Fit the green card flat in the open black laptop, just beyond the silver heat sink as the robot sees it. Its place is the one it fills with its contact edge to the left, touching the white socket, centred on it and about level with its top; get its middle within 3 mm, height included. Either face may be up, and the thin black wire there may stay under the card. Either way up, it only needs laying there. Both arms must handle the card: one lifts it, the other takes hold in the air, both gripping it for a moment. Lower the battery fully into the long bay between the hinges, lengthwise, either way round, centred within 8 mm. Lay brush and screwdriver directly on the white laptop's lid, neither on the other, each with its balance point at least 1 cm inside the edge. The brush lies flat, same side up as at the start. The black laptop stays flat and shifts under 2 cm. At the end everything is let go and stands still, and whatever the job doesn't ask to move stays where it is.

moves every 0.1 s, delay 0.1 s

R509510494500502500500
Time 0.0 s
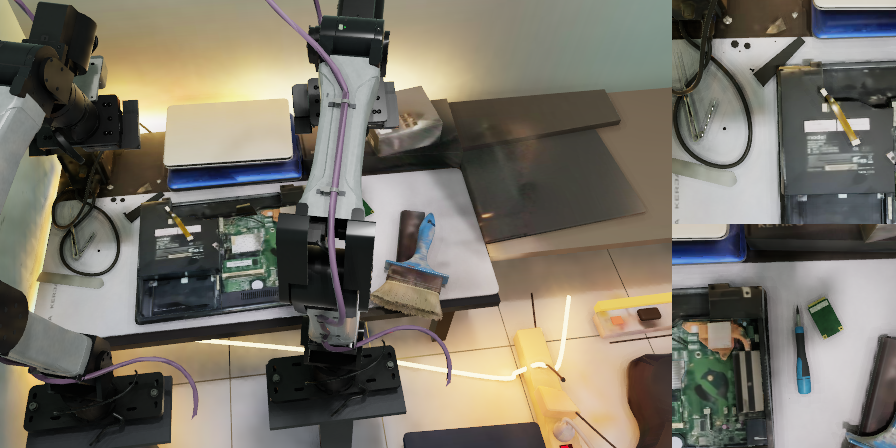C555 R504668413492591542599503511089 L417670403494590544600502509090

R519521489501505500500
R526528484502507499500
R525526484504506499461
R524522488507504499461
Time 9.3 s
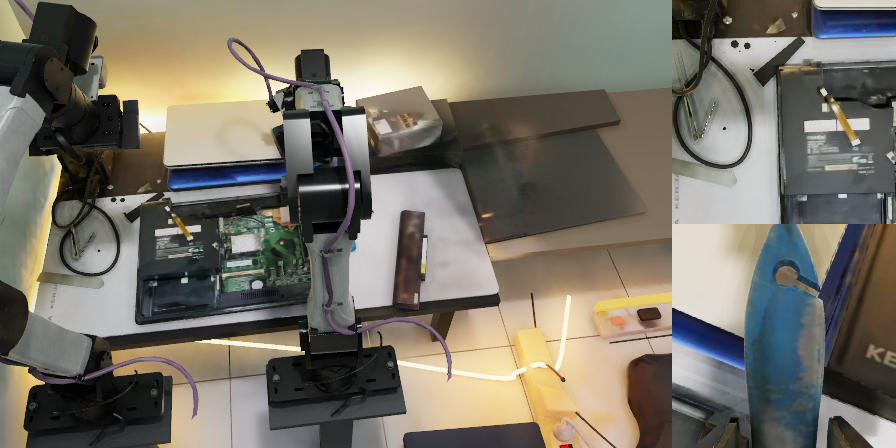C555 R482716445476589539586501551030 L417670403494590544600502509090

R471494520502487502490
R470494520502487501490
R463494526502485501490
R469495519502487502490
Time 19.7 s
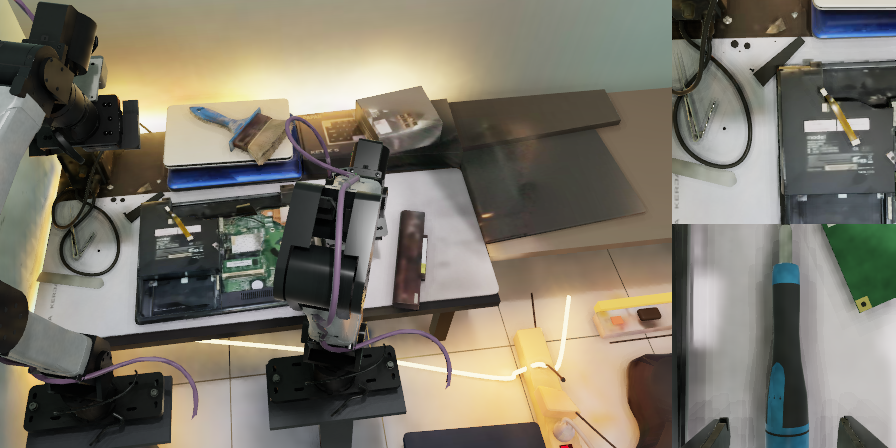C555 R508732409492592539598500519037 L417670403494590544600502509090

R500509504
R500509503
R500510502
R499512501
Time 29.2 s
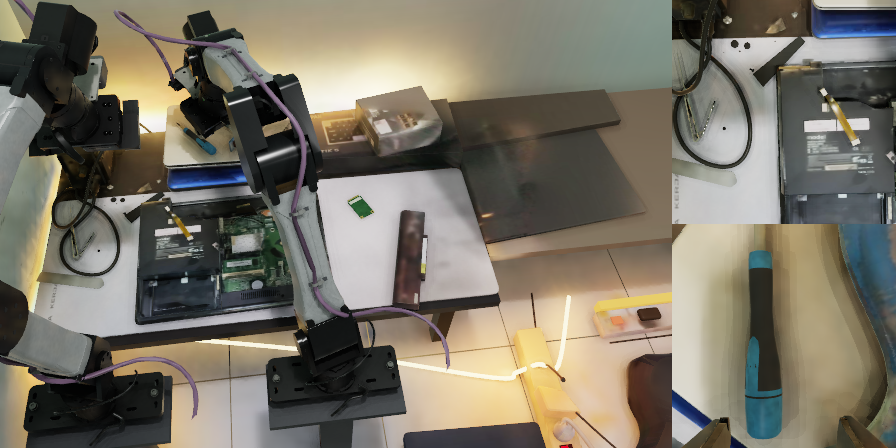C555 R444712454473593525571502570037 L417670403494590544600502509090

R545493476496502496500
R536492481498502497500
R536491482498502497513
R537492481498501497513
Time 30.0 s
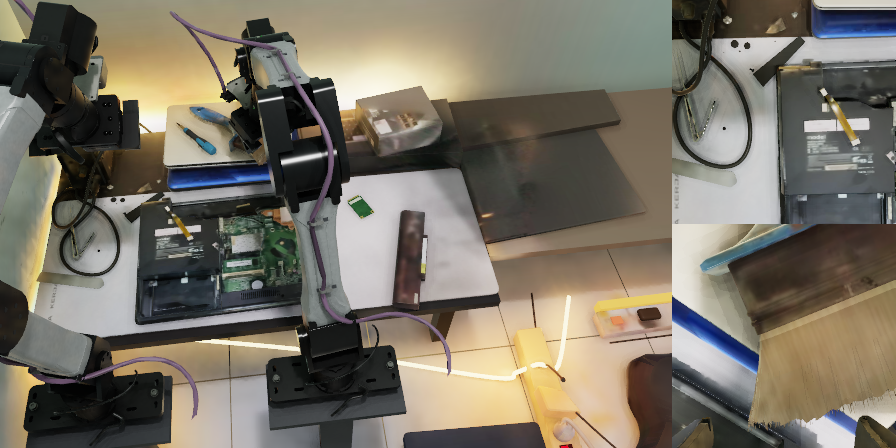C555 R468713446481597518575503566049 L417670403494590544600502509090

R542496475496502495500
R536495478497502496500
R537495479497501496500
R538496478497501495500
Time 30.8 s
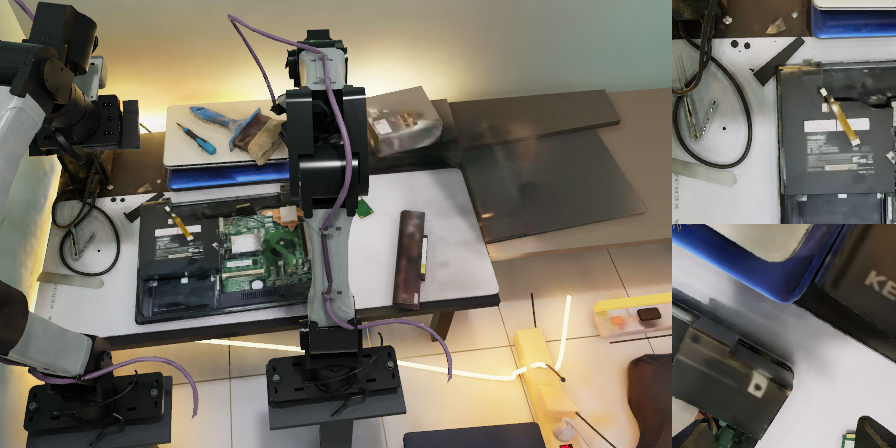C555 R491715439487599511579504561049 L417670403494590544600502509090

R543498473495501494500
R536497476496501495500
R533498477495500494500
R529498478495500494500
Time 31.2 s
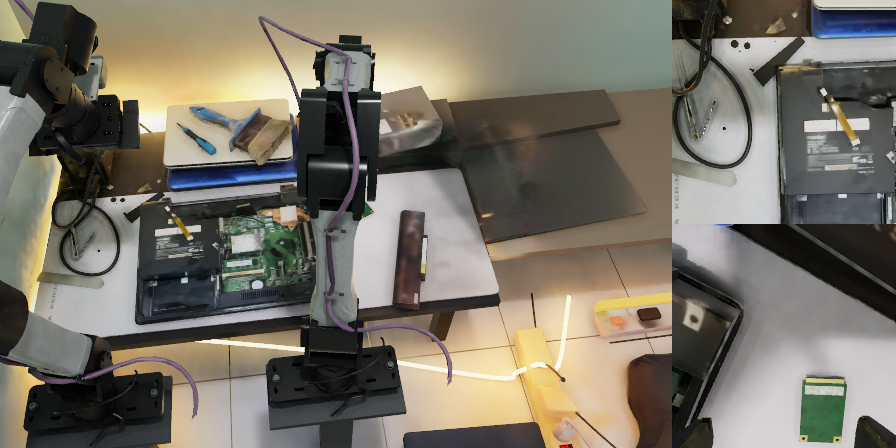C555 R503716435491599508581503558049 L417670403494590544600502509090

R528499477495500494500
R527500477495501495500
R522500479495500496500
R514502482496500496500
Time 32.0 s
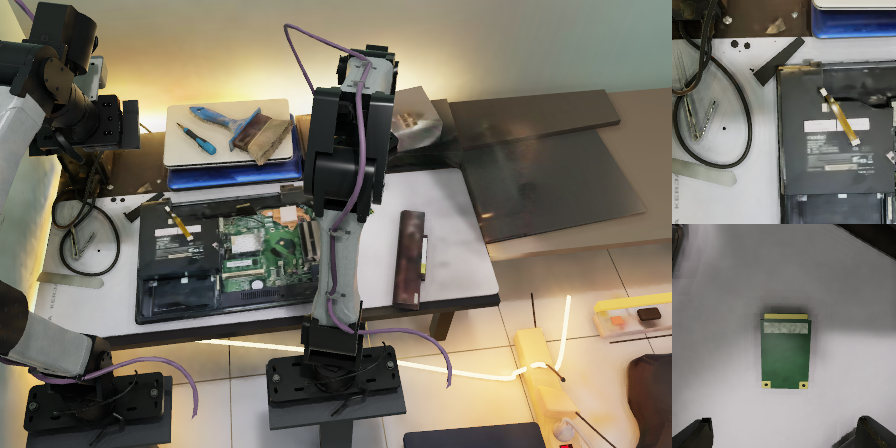C555 R513718431496600503582501558049 L417670403494590544600502509090

R506511489495502496500
R506512488494502496500
R505511489495502497500
R504508488495502497500
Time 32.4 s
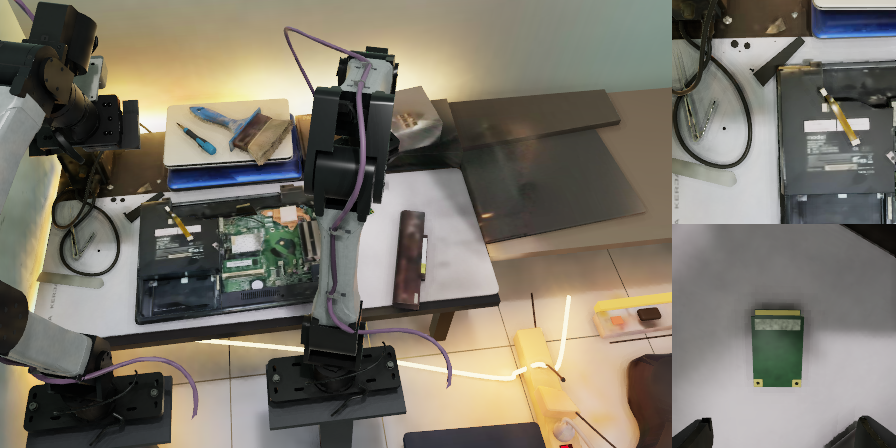C555 R514719431498600502582500558049 L417670403494590544600502509090

R503506489496502498500
R503505489496502498500
R502505489496502498500
R502505489496502498500
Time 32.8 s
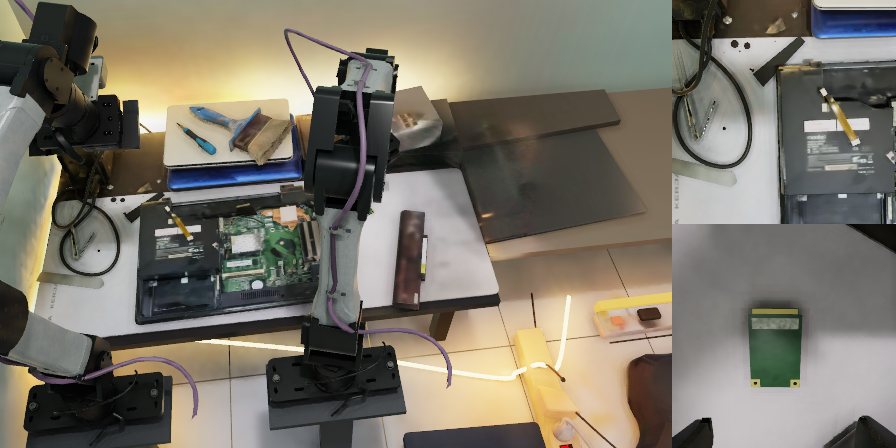C555 R514720430499600501582500557049 L417670403494590544600502509090

R502504490497502499500
R501502493
R501500496
R501498499
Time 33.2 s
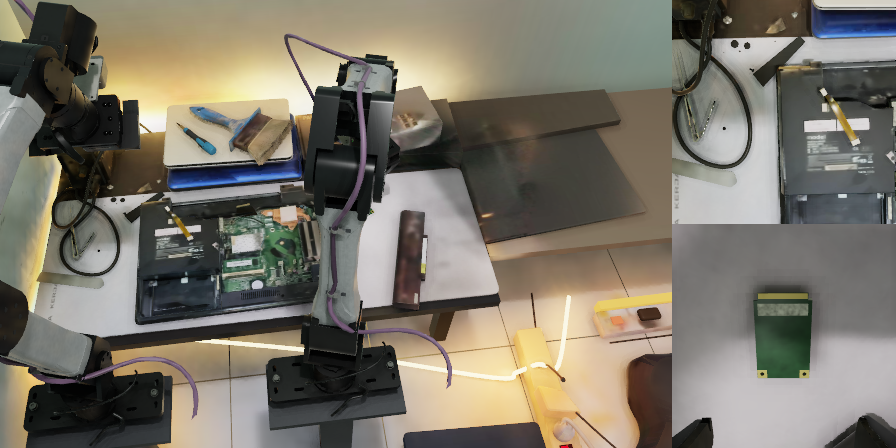C555 R515722428500600498583501556049 L417670403494590544600502509090

R501497499
R500497499
R500498499
R500498500
R500498500
R500498500
R500498500
R499498501
R499498501
R500511500
R500522500
R500529500
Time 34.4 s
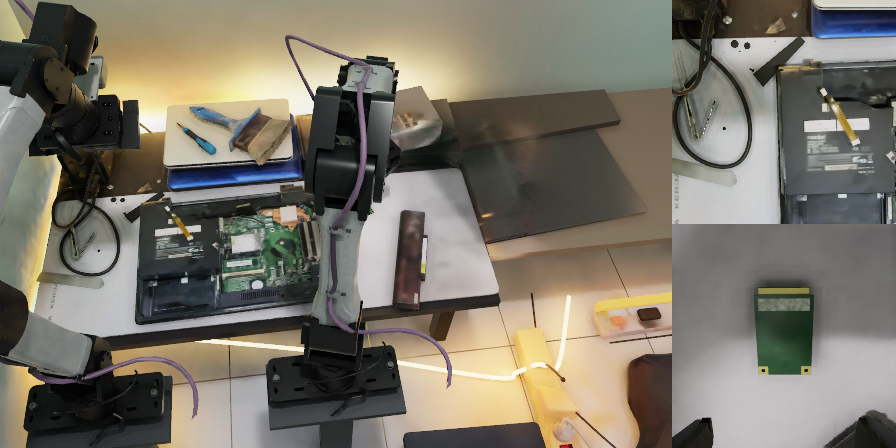C555 R515724426500600497583502556049 L417670403494590544600502509090

R500524504
R501522507
R501522508
R501524505
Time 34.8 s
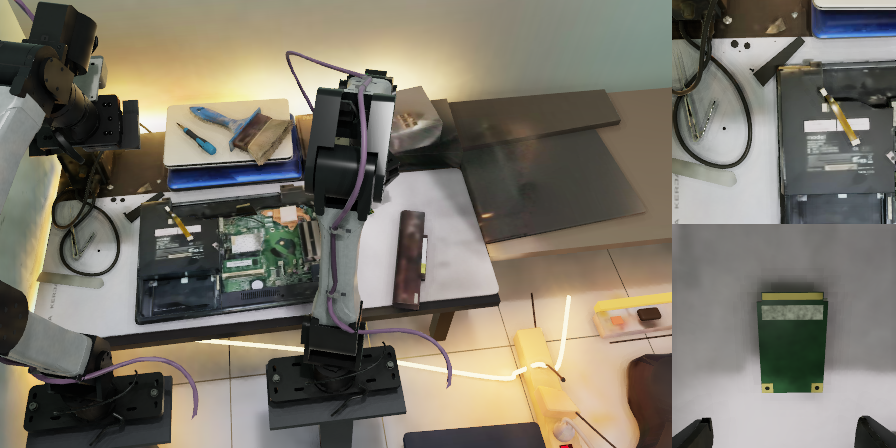C555 R515729426500600499583500556049 L417670403494590544600502509090

R501524504
R500523503
R500519503
R500518503
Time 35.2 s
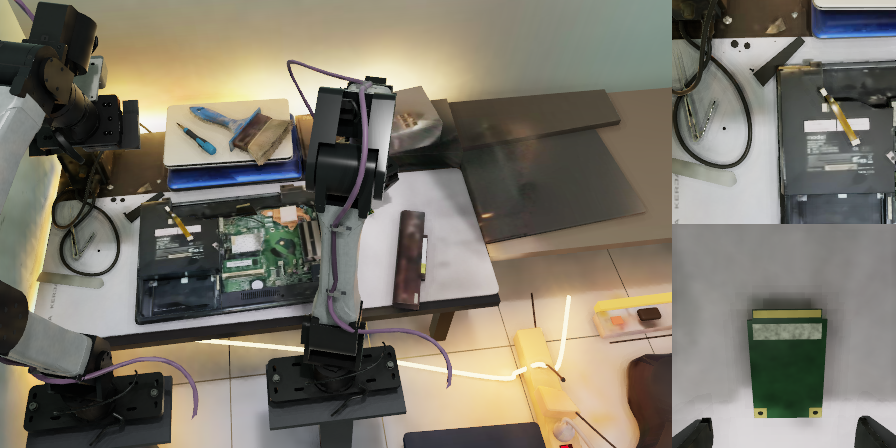C555 R515732427500600499583500556049 L417670403494590544600502509090

R500519502
R500521501
R500519500
R500516501
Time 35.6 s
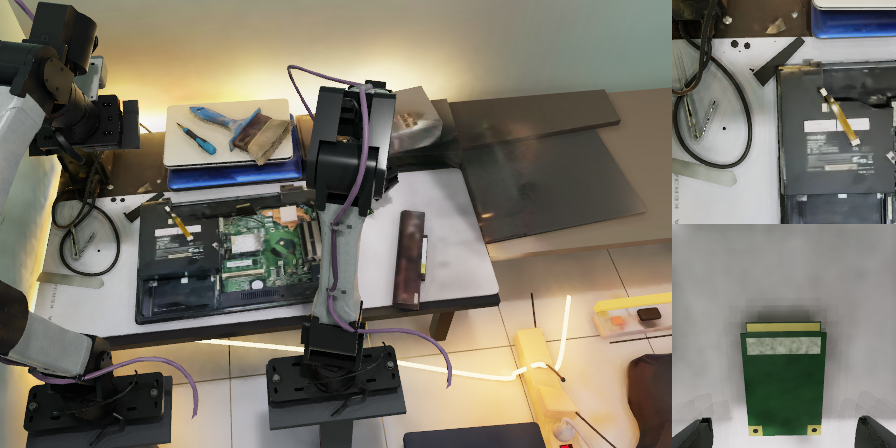C555 R515735427500600500583500556049 L417670403494590544600502509090

R500513501
R500512501
R499512500
R499512499
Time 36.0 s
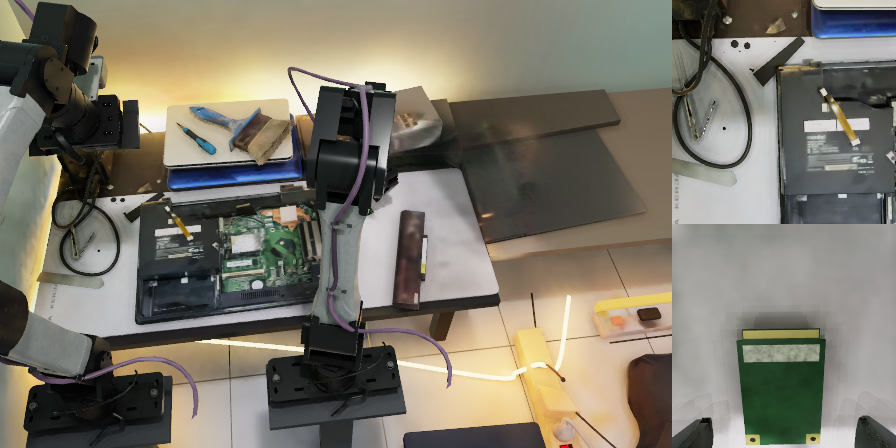C555 R515735427501600500583499556049 L417670403494590544600502509090

R500510499
R499506500
R500502501
hold
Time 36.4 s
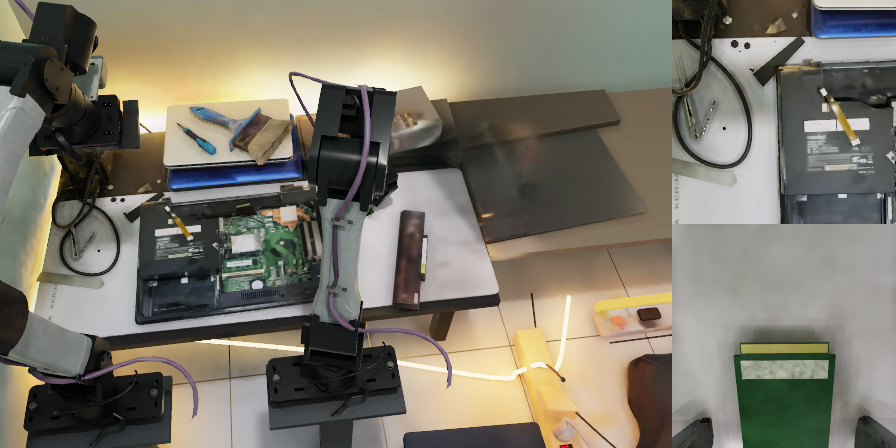C555 R515738427500600498583501556049 L417670403494590544600502509090

hold
hold
hold
R499500500499500500460
R500500500500500500460
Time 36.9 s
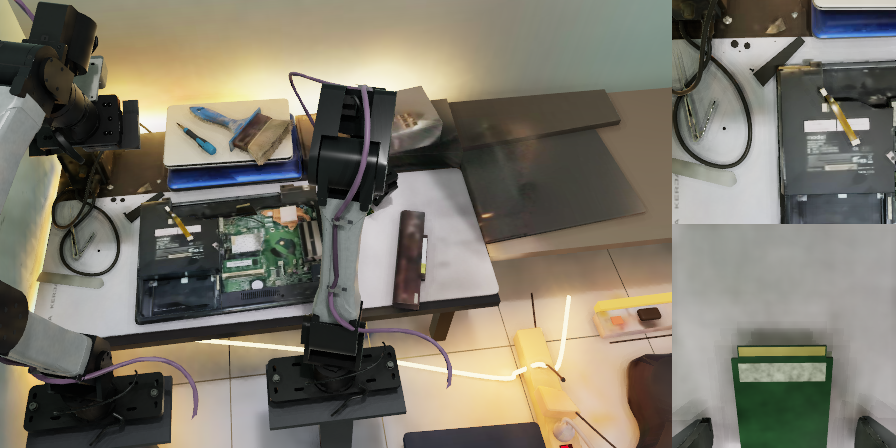C555 R515738427500600499583501556040 L417670403494590544600502509090

R500500500500500500469
R500499500500500500472
R500499500500500500472
R500499500500500500472
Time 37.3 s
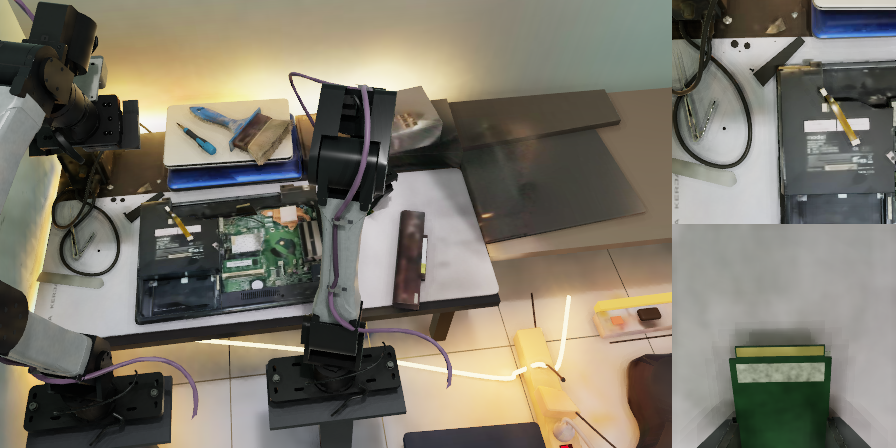C555 R515738427500600498583501556029 L417670403494590544600502509090

R499488500 L505506502497499495500
R498477500501499500490 L510512504493499490500
R495467501506496502490 L514517506490498486500
R491458502512493503490 L516519506488497483500
R487452503518489505490 L518517505488497482500
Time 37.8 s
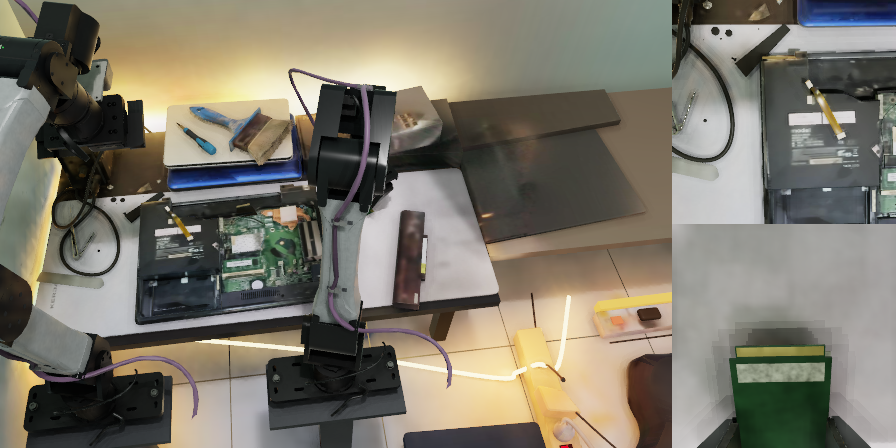C555 R514735427500600498583501556029 L419674404501592538599495510090

R484454501520488506490 L518514504489497481500
R483460500519486507490 L519513504489498481500
R483464502520486507490 L520513504489498480500
R482466504521486507490 L521513504489497480500
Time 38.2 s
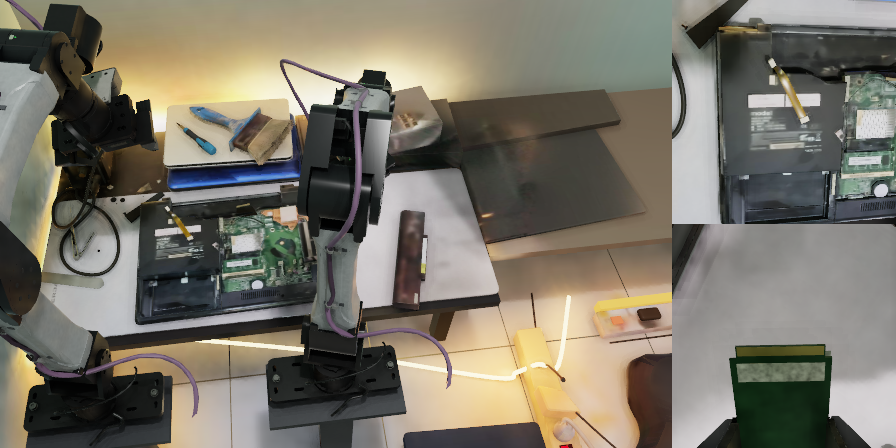C555 R510722426494599514576496564029 L424680406515595527597481514090

R481468505522486507490 L521513504489497480500
R480470506523486507490 L521513504488497480500
R479473507523486507490 L521514505488497480500
R478477507523486507490 L522513506487497480500
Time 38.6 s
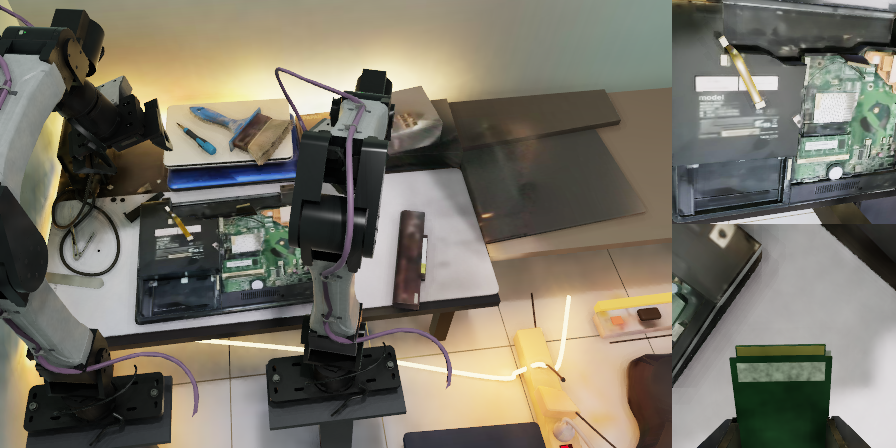C555 R505715424485594529569489572029 L429685407530594517592467519090

R477479508524486507490 L523512507488497480500
R476481509525486507490 L524510508488497480500
R475480510526486507490 L524508509488497479500
R475478511527485507490 L524506510488497479468
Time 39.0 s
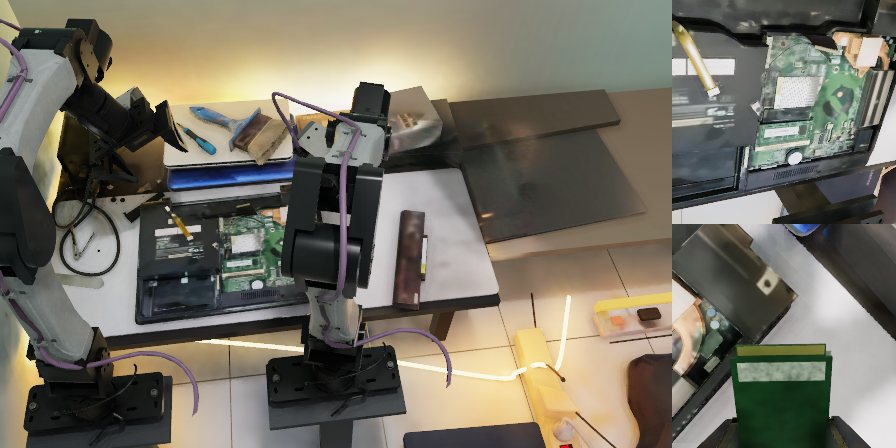C555 R499713423473586543560480577029 L436691410547588505584454527090

R475477511527485507490 L525504512489496479468
R474476511527485508490 L526501512489496479483
R474476510528485508490 L527500512488496479500
R474475509528485507490 L527499514488497479500
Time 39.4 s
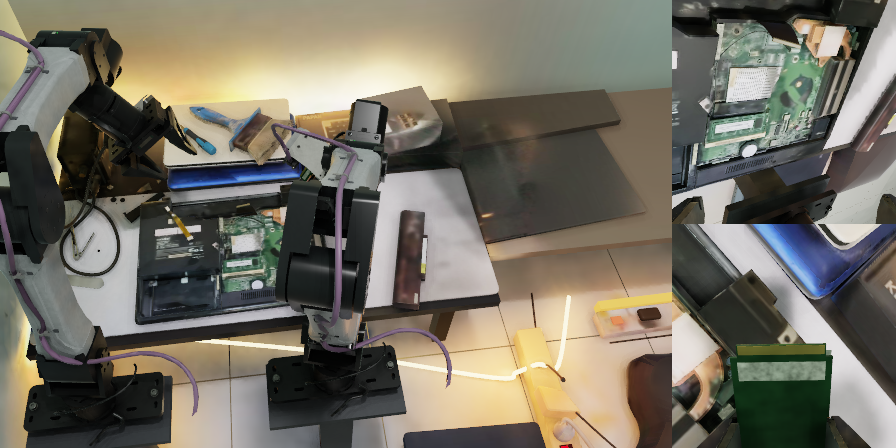C555 R493712423463576553554472579029 L441694413559580499576444534059

R473474509528485507490 L528499513487497479500
R473472509529485507490 L529499512487497479500
R472472509529485507490 L529498511486497478500
R472471507529485507490 L530497509486497478500
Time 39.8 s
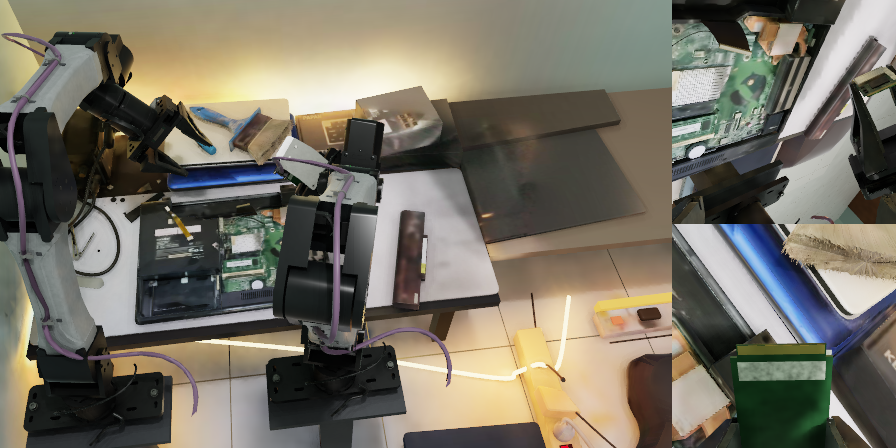C555 R487711423451563561548461579029 L448696419572569493565437542059

R473470507529485507490 L530497508486497478500
R479471507525488505490 L523495504489497483500
R481471506524489505490 L522494503490497484500
R482473505522489504490 L520494503491497485500
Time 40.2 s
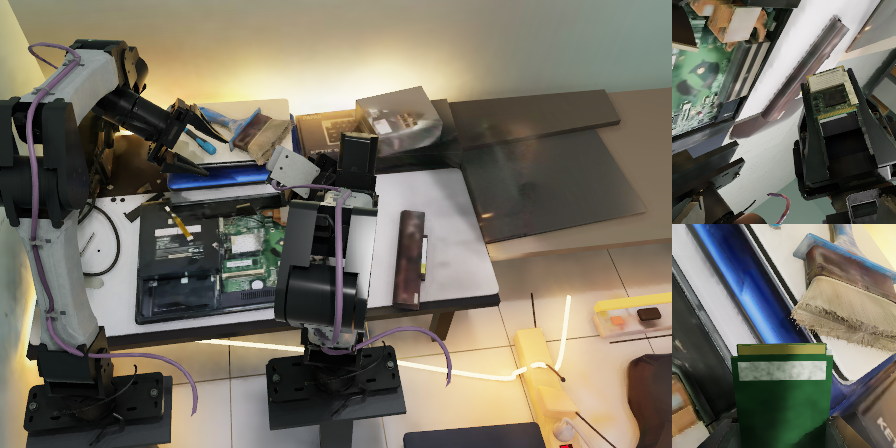C555 R481708423441548565542450576029 L454698421582556488554432550059

R481477503520490505490 L520496502490498485500
R485481502515492504490 L516498501491498488500
R487482502514493504490 L514498500491498489500
R488482502514494503490 L513496499492498489500
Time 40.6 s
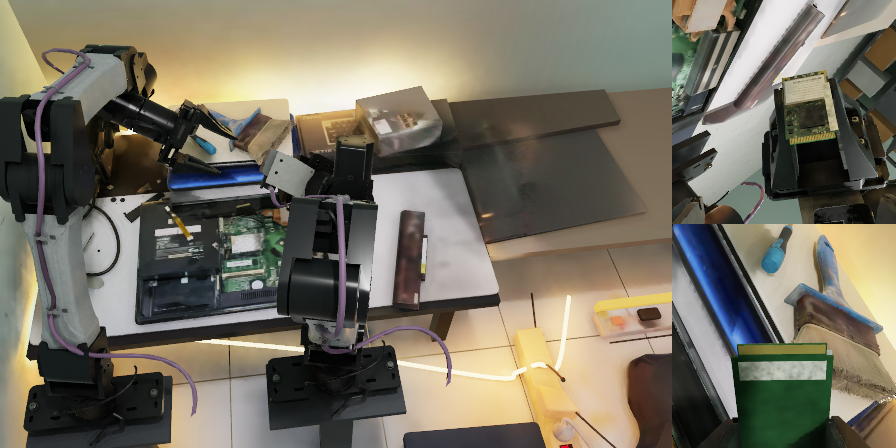C555 R477705423435538566538442572029 L459697422587548487546430554059

R487484500513493504490 L514498497491498489500
R486485499513493504490 L514501496489499489500
R487484500513493504490 L514503495489499489500
R489484500512494503490 L511502496490499491500
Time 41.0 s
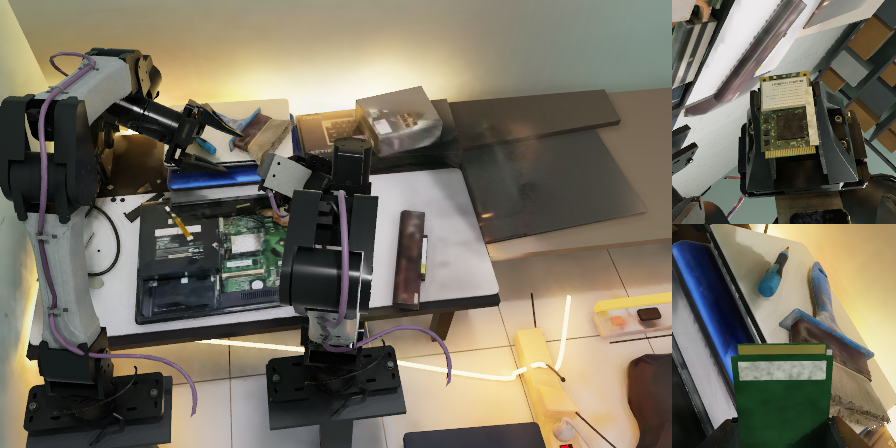C555 R475704423431532565537437569029 L461697423590542487541428556059

R492484500510496502490 L508500496491499492500
R494485499508497502490 L506498497493499494500
R495488499506498502490 L505499497493499495500
R495490498505498501490 L504499496493499495500
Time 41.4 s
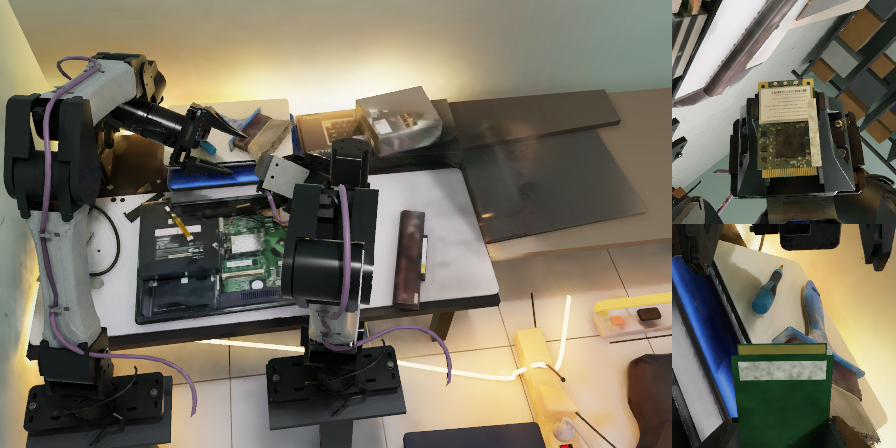C555 R474703424429527565536434566029 L463697422591538486539428558059

R495491498505498501490 L504499496494499496500
R496492499504498501490 L504500496494499496500
R498493499503499501490 L503500496495499498500
R499494500 L501500498497500499500
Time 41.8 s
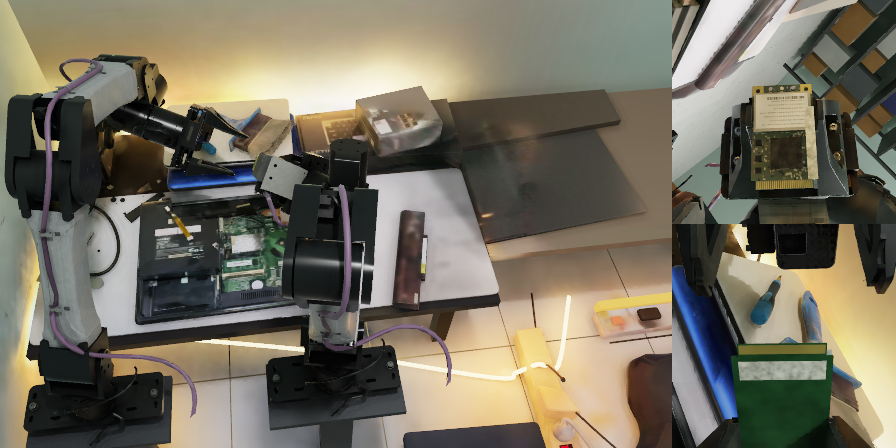C555 R473702423428525565535433565029 L464697422593535485536429561059

R500496500
R500498500
hold
L499498501
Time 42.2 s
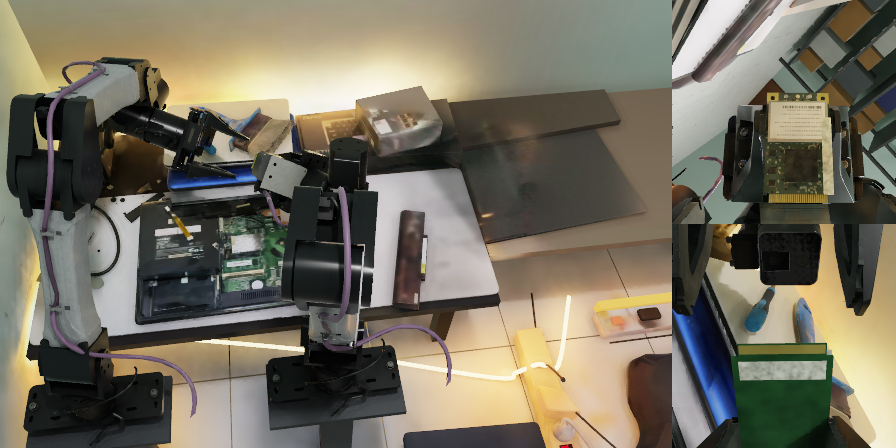C555 R473700423428524565535432564029 L464697421593533484535431564059

L499498501
L499498501
L500498502
L500498501
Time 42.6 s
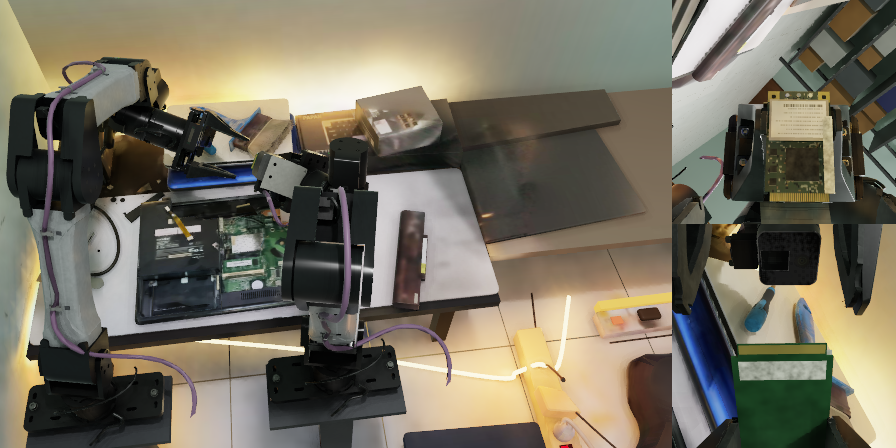C555 R473700423428524565535432564029 L464697421593533484535431563059

hold
hold
hold
L506501499
L511502498
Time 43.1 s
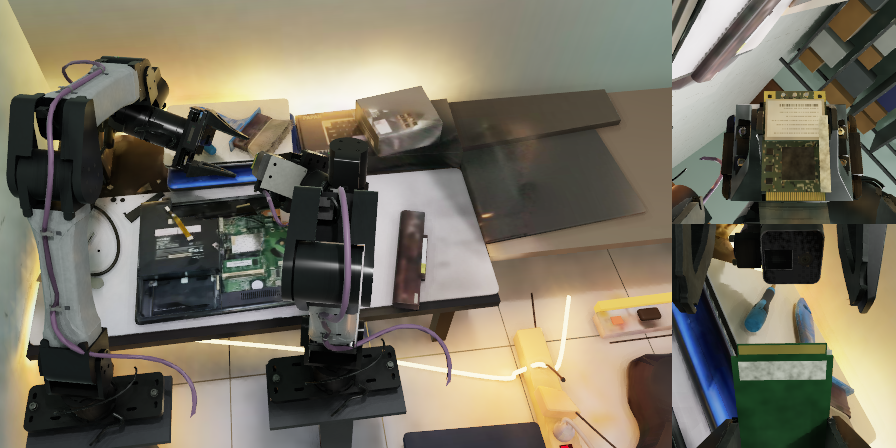C555 R473700423428524565535432564029 L464697421593533484535431563059

L514503497
L511502496
L509498498
L507496499502499499500
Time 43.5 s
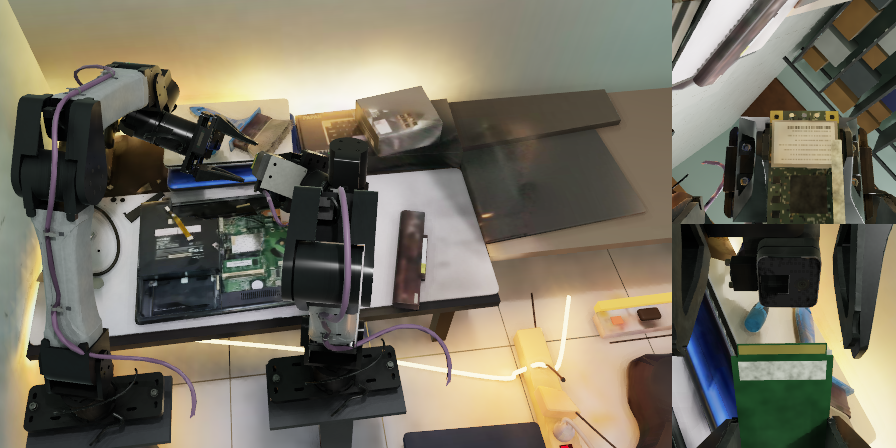C555 R473700423428524565535432564029 L468699421593534483537431563059

L508496497
L510497496
L511496496
L509495498
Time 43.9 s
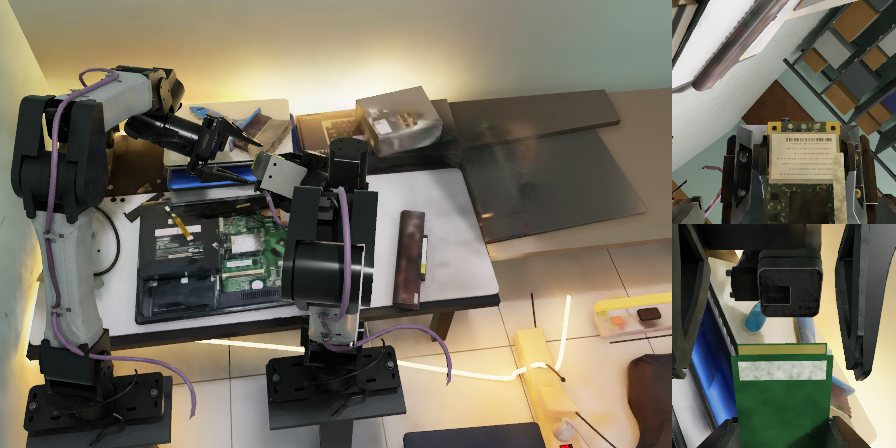C555 R473700423428524565535432564029 L470700421593534484537431562059

L505494498
L502494499
L501494498
L501494498
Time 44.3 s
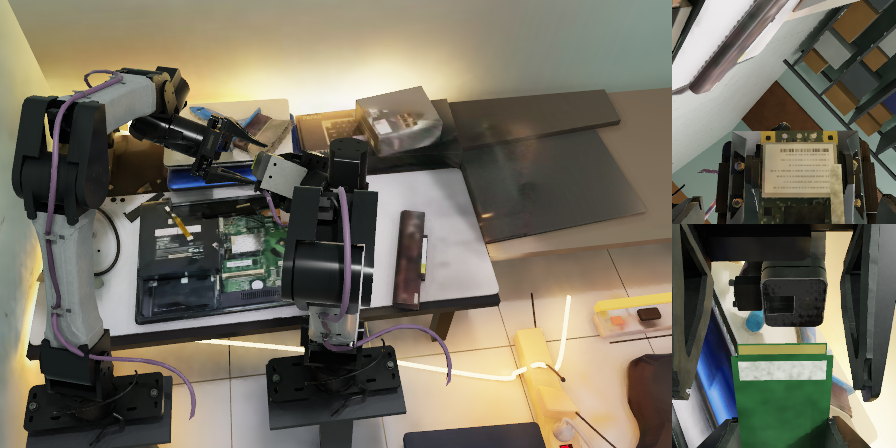C555 R473700423428524565535432565029 L471701421593534484537430562059

L501494497
L501494498
L501495499
L501498499
